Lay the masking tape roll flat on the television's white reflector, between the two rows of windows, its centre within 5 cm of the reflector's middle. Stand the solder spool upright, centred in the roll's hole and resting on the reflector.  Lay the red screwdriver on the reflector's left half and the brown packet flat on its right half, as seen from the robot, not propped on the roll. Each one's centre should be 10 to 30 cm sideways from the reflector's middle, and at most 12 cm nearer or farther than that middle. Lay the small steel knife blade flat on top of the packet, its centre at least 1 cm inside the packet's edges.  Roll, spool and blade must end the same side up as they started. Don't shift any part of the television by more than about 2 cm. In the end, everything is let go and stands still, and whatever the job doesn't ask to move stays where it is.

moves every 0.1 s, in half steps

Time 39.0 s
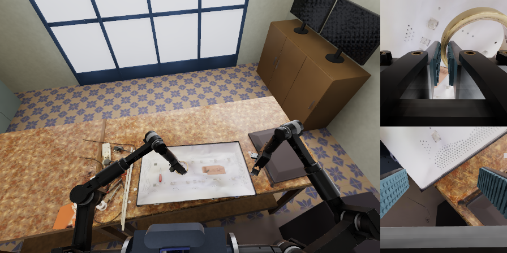C551 R588746369492600505547499588079 L493767376528595511445507583008

L600536536498488501500
L583566520498492501500
L545570506
L517566495
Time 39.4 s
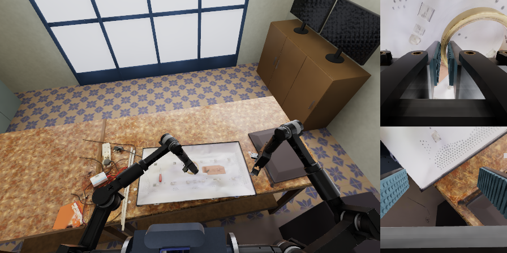C551 R588746369492600505547499588079 L507780380527596511441507580008

L503550495
L501536496
L501524496
L499518498
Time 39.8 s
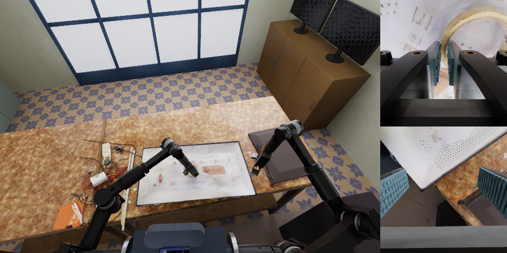C551 R588746369492600505547499588079 L507787379527596511441508580008

L500514500
L500510500
L500504500500500500522
L500500500500500500522
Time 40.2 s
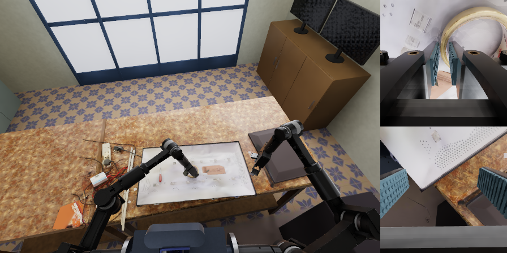C551 R588746369492600505547499588079 L507789379527596511441508580019

L500500500500500500517
hold
hold
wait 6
L493478498
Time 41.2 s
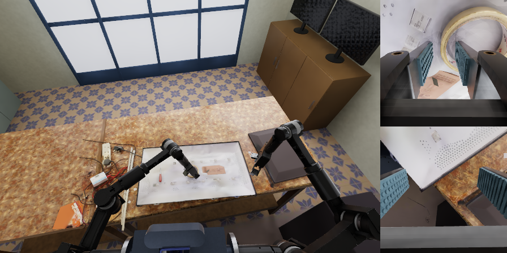C551 R588746369492600505547499588079 L507788379527596511441508580028

L486458494
L461438488502502499540
L439424482502504499540
L409446474502506499534
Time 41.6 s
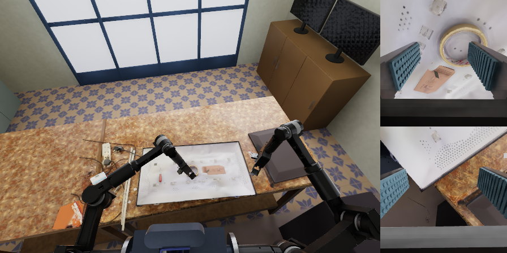C551 R588746369492600505547499588079 L497775376527596511443507582064

L387472470502508499515
L380486472500510500505
L374494476502510499500
L374496474502508499500
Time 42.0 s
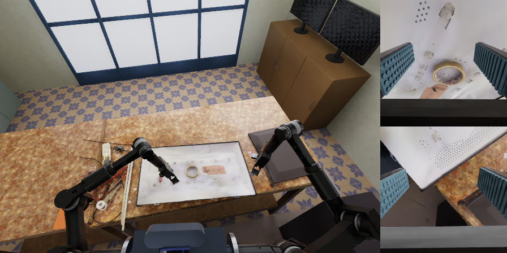C551 R588746369492600505547499588079 L475773369528595510449506586072

L373496472502508499500
L377496469502510499500
L377496469502510499500
L379498468501510498500
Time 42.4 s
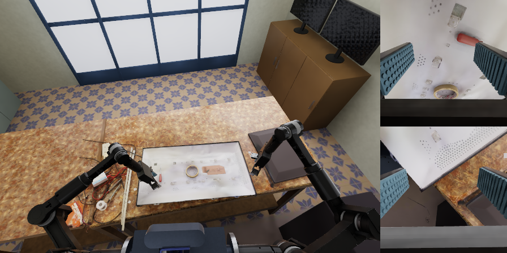C551 R588746369492600505547499588079 L446772361530595509459505591072

L375498469499508498500
L375496469500508500500
L379496468502508499500
L380496468502508499500
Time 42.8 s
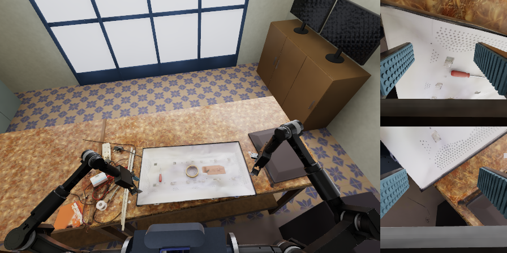C551 R588746369492600505547499588079 L420772354530595507467504594072

L377496469501508498500
L380498468501508498500
L380498468502508499500
L380496468502508499500
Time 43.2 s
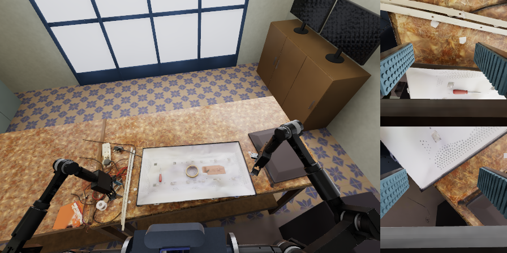C551 R588746369492600505547499588079 L394771346532595505476503597072

L378496466501508498500
L380498466501510498500
L380498468502510499500
L389514468502508499500
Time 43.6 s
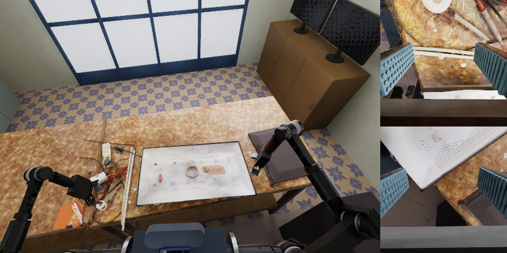C551 R588746369492600505547499588079 L372770340533594504484501599072

L395530468502508499500
L440552478499506498500
L485570490
L505556496
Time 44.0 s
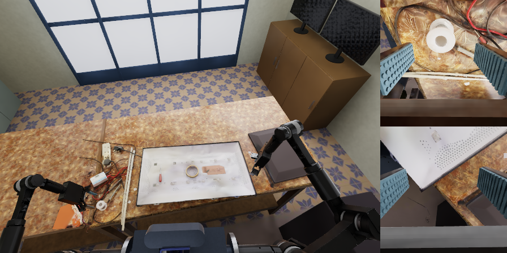C551 R588746369492600505547499588079 L358782336534594503488501599072

L508536500
L506516498
hold
hold
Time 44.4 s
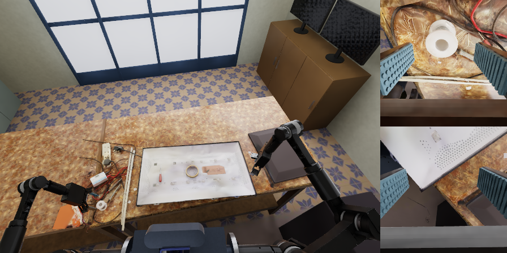C551 R588746369492600505547499588079 L359785335534594503488501599072

hold
L505520496
L509538495
L511538495
L512532499
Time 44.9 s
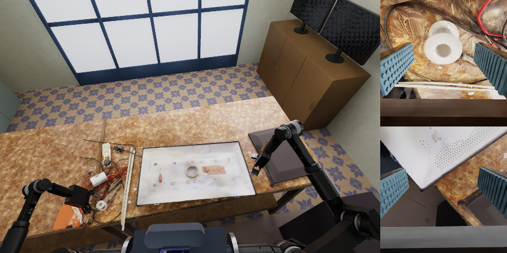C551 R588746369492600505547499588079 L361792335534594503488501599072

L508524500
L506518500
L504512501
L502508499
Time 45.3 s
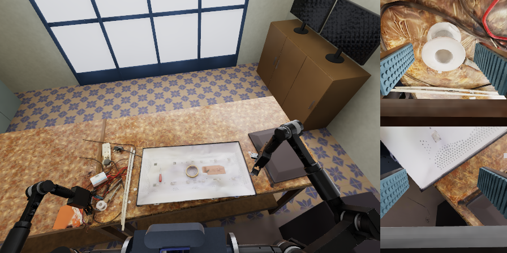C551 R588746369492600505547499588079 L361795335534594503488501599072

L502504499502500499495
L502502499502500499495
L500500500500500500495
L500500500500500500493
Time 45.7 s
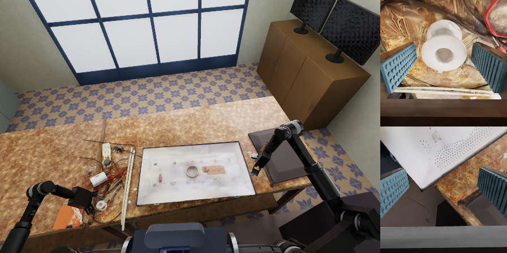C551 R588746369492600505547499588079 L362796335534594504488500599066

L500500500500500500493
L500500500500500500493
L501500502500500500493
L500500500500500500493
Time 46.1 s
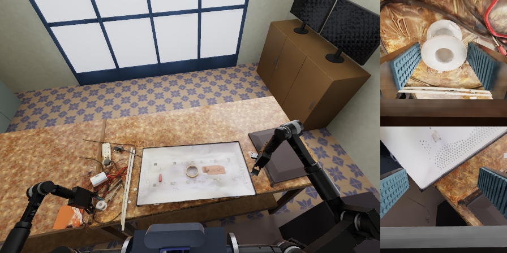C551 R588746369492600505547499588079 L362796335534594504488500599054

L500500500500500500493
L500500500500500500493
L500500500500500500495
L500500500500500500493
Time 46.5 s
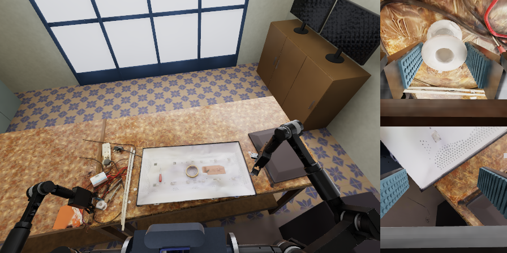C551 R588746369492600505547499588079 L362796335534594504488500599050

L500500500500500500495
L500500500500500500495
L500500500500500500507
hold
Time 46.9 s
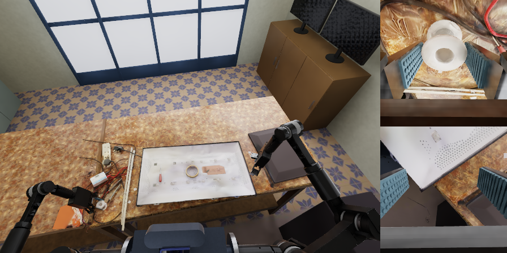C551 R588746369492600505547499588079 L362796335534594504488500599050

hold
hold
L500476500
L500454500
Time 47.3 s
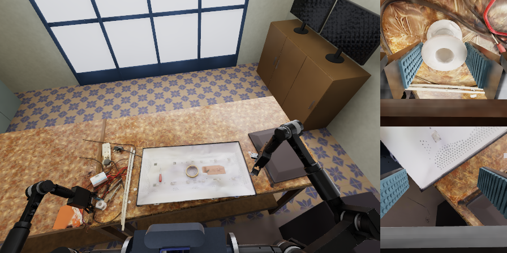C551 R588746369492600505547499588079 L362793334534594503488501599050

L500422500
L501396502
L521388508501500502500
L540388518501496502500
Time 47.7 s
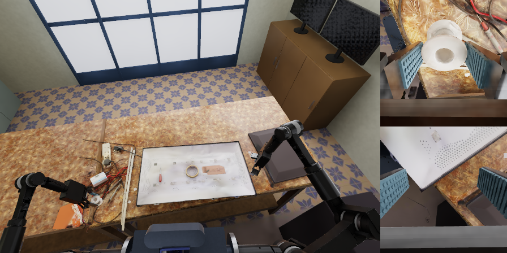C551 R588746369492600505547499588079 L365771336534594504486501599050

L575418535500494500500
L602452543498490501500
L615478544499490502500
L617498545499492502500
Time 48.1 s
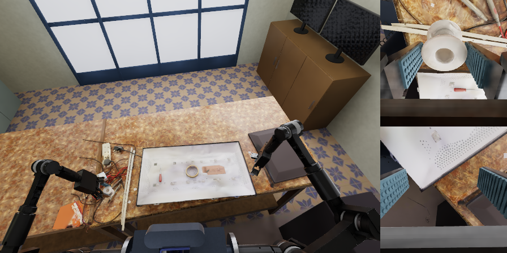C551 R588746369492600505547499588079 L386762345533594506477502597050

L619504545498492501500
L619504545498490501500
L622502546499490502500
L622502546499492502500
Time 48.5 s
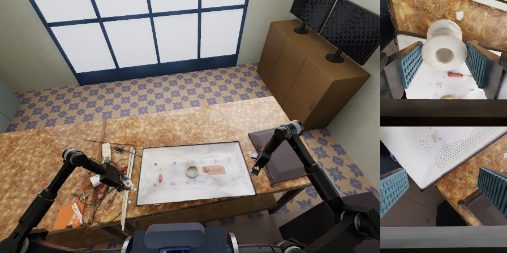C551 R588746369492600505547499588079 L412762355531595507469504595050

L619504545498492501500
L621504544498490501500
L621504544498490501500
L620504542498490501500
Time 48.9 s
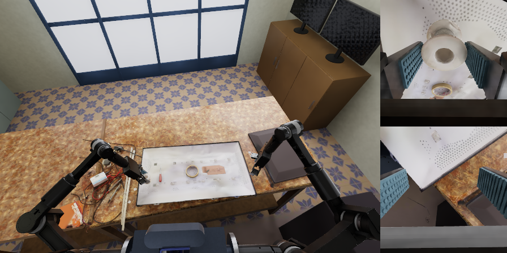C551 R588746369492600505547499588079 L438763365531595508460505592050

L621504544499490502500
L623504544499492502500
L622504542498492501500
L619504545498488501500
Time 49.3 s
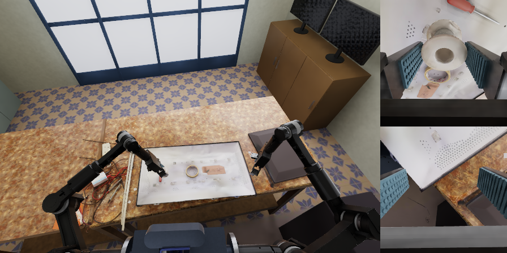C551 R588746369492600505547499588079 L463764375529595509452506587050

L622504542498490501500
L621504544500490500500
L622508540500488500500
L618510543498488501500
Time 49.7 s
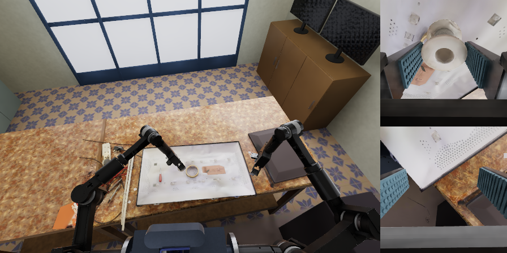C551 R588746369492600505547499588079 L485764384528595511445507583050

L602540529498492501500
L576568520498492501500
L548570499
L514562498
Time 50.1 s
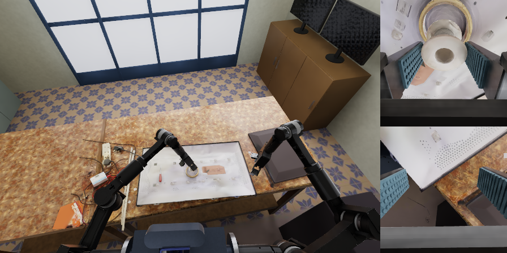C551 R588746369492600505547499588079 L502777388527596511441507580050

L503548495
L499536496
L498526499
L499516498
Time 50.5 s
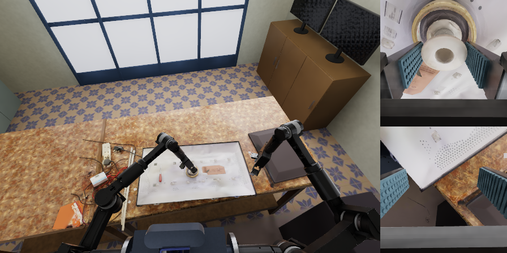C551 R588746369492600505547499588079 L502784388527596511441507580050

L501512498
L500510500
L500504500
hold
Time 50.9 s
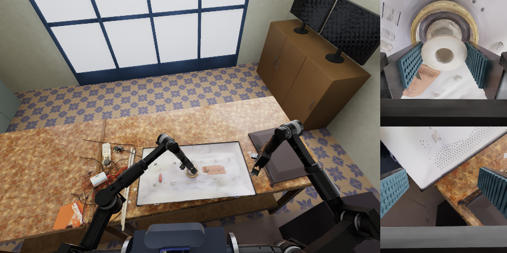C551 R588746369492600505547499588079 L502786388527596511440508580050

hold
hold
L500502500500500500516
L500500500500500500516
L500500500500500500513
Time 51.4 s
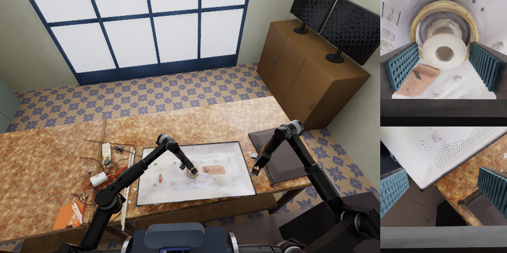C551 R588746369492600505547499588079 L502786388527596511440508580063

hold
hold
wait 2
L495482497
L488464495
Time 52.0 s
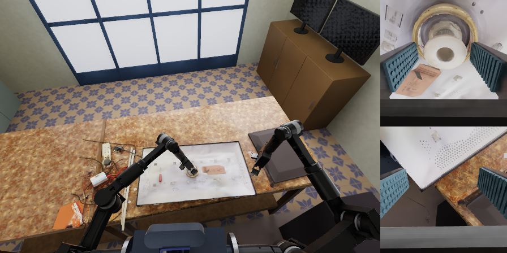C551 R588746369492600505547499588079 L501784387527596511440508580064

L481438493
L477418492
L473408493
L471404494
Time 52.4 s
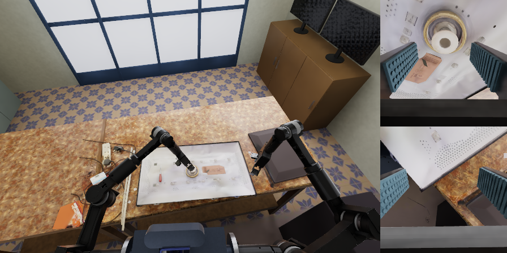C551 R588746369492600505547499588079 L496767385527596511441508580064

L477420492
L481434493
L487454498
L491470498
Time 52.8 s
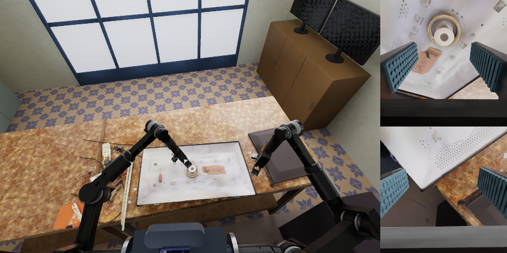C551 R588746369492600505547499588079 L493754384527596511440507580064

L496486499
hold
hold
hold
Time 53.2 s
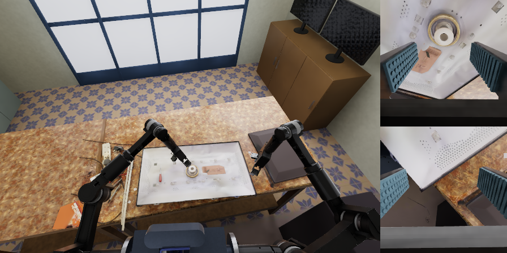C551 R588746369492600505547499588079 L492753384527596511440507580064

hold
hold
hold
hold
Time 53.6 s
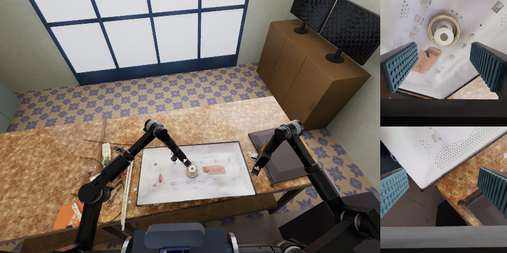C551 R588746369492600505547499588079 L492753384527596511440507580064

hold
hold
hold
hold
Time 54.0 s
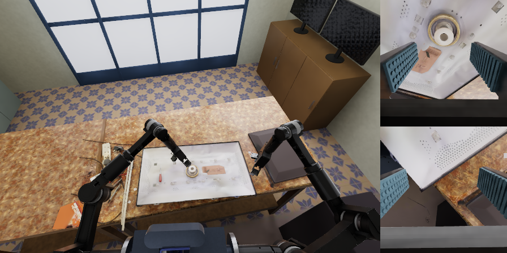C551 R588746369492600505547499588079 L492753384527596511440507580064

hold
hold
hold
hold
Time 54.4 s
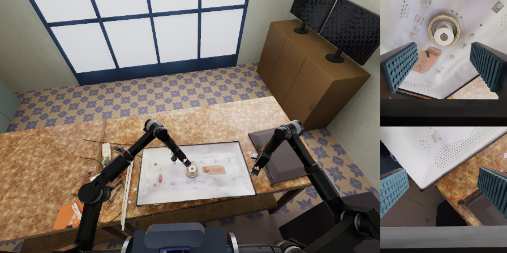C551 R588746369492600505547499588079 L492753384527596511440507580064

done
